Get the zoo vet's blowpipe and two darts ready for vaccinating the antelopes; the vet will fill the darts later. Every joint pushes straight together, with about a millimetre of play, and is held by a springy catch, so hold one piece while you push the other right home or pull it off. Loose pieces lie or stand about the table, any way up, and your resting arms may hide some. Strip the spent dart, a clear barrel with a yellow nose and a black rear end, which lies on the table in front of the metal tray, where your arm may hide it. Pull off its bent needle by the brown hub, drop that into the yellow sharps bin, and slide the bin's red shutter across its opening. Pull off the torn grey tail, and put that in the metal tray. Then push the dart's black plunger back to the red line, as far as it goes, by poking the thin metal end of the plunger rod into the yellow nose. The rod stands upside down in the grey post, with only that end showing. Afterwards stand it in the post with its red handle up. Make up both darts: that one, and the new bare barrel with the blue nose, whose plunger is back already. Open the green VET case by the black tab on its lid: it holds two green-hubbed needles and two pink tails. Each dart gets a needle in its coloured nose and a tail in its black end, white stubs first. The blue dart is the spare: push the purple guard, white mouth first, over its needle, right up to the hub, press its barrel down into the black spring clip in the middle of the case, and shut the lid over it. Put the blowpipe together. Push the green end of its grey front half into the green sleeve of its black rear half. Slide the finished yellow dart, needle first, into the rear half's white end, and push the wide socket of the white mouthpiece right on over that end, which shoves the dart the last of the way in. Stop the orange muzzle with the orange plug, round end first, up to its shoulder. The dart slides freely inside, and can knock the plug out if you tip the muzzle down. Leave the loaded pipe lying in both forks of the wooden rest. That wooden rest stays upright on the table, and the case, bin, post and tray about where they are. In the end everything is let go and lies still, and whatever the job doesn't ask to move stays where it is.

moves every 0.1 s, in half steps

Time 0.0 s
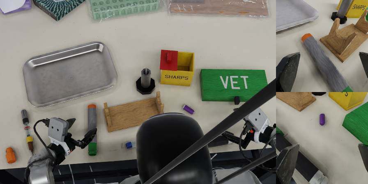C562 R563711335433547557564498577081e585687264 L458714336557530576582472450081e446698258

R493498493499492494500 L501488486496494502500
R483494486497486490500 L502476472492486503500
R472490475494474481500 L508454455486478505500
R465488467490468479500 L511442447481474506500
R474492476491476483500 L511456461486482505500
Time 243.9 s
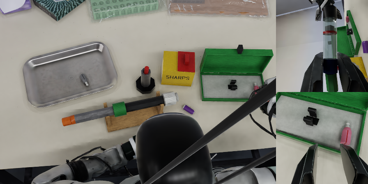C562 R592718360477564574596502528030e592669286 L520705324592491537501597522018e442691285

R535512511505510486500
R531512509505510488500
R530512507505508488500
R528508506505508490500
R528506504503506490500
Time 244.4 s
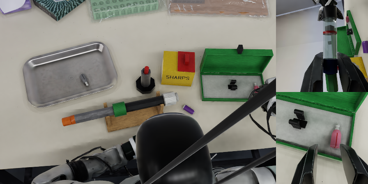C562 R596719363485561578597496523030e591672288 L520705324592491537501597522018e442691285

R526508504503506490500
R522508502503506490500
R518506498501504492500
R514502497499502494500
R512504495
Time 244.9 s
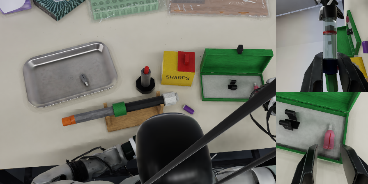C562 R598720364489560579598493520030e590673288 L520705324592491537501597522018e442691285

R510504495
R511504493
R508504495
R506502497
R506498499
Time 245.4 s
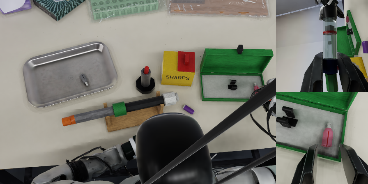C562 R599721364490561579598491519030e590673288 L520705324592491537501597522018e442691285

hold
hold
hold
R497506508500508500500
R495512516500514500500
R490516521502518502500
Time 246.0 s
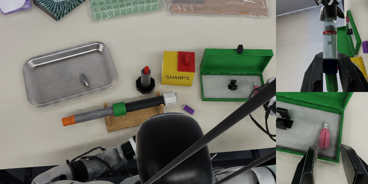C562 R600721365494561579598490515030e590674289 L520705324592491537501597522018e442691285

R488520521502518502500
R490520519500514502500
R492518521500510502500
R496516518
R499518514
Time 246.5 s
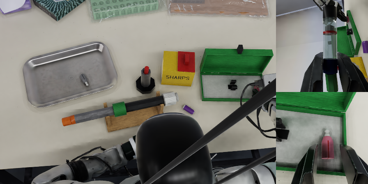C562 R599725370501560580599491505030e588678293 L520705324592491537501597522018e442691285

R497514510
R495512510
R493506507
R491504507
R492502505500498500470
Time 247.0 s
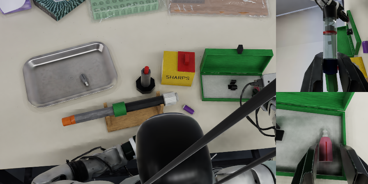C562 R599726371502561579599491504023e587679294 L520705324592491537501597522018e442691285

R492502503502498502470
R490502503502498502483
R490502503502498502484
R492502501500498502484
R494502501500498502484
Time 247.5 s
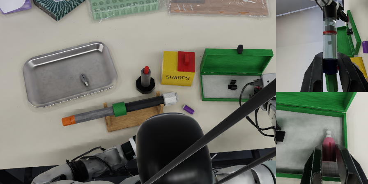C562 R599726371502560580599491505016e587679294 L520705324592491537501597522018e442691285

R494494501
R496486500
R498472500
R506458501
R506444501
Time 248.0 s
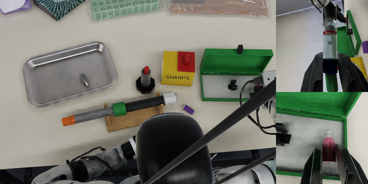C562 R598722371500561579599491507016e588677294 L520705324592491537501597522018e442691285

R504438500
R502454500
R500476502
R502490500
R506492501
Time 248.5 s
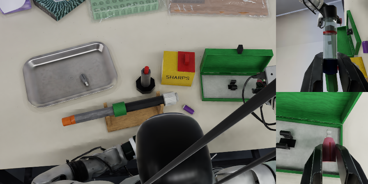C562 R597716371500561579599491507016e589673293 L520705324592491537501597522018e442691285

R506492501
R508492501
R506494501
R504494500
hold
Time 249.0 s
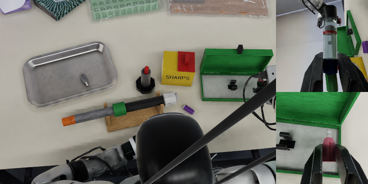C562 R598715371501561580599491506016e589672293 L520705324592491537501597522018e442691285

hold
hold
hold
R488488497494494503490 L511492511494502499490
R479478492489488507490 L520486524486502499490
R463462485481478510490 L533480539476504498490
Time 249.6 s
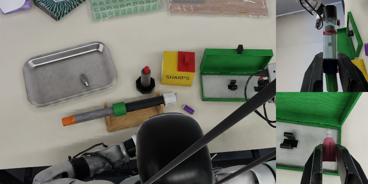C562 R597713370498562578599492508016e590670293 L522704325593491536501598520018e443691287

R450454480475470514490 L538476551470504499490
R442448473473464514490 L540472554468506499490
R443454467471464514490 L538474551468504499490
R466474473479476506490 L523484534478502498490
R475474470480478504490 L519484534480500498490
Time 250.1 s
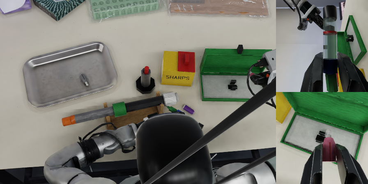C562 R585700366473572564594506533016e590660295 L531699335594498533502600500018e449691298

R473464462480476504490 L519482538482502498490
R475456464484478505490 L523476538482502498490
R474464452483478507490 L521480536482502498490
R469464445483478509490 L521480536482500498490
R463454443483476509490 L525476540482502496490
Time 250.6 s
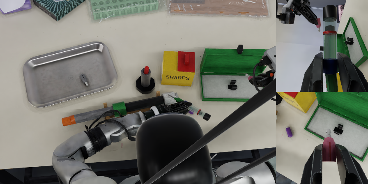C562 R579689357459576550586515548016e590653293 L537696341595502530502599487018e454689304

R473472462488484505490 L513480531486500497490
R470484457490484505490 L511480531488500497490
R462488447489480509490 L513478531486500497490
R449476441489476513490 L519474536486500497490
R453480460493480513490 L514478529488500497490
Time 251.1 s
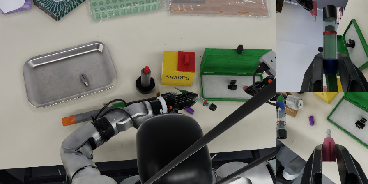C562 R571684346449578536577523559016e589647288 L541693346596505528502597477018e459687308

R461490466495484512490 L510480525490500497490
R467498469495488510490 L508480523492500497490
R466498473495488510490 L508478523492500497490
R470502479495490508490 L508478519494500497490
R477502482495492508490 L507480517494498495490
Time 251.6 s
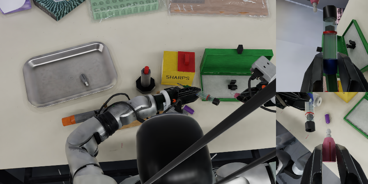C562 R564683340442576528570529565016e589644285 L543692349596507527501596471018e462685311

R483502484495494506490 L505480514
R485502487495496506490 L503480514496500496490
R487504489496496504490 L503480514
R489504489498496504490 L503480514
R489504489498496504490 L503480514498498496490
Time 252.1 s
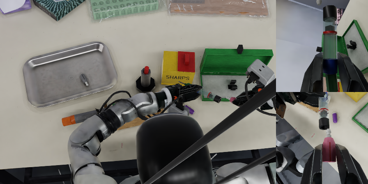C562 R561683337439576524566531568016e588642284 L544692350596507527501595469018e464685311

R493502493 L503482510
R498504498 L501482508
L499482510
R502504500 L499482508
L499482508
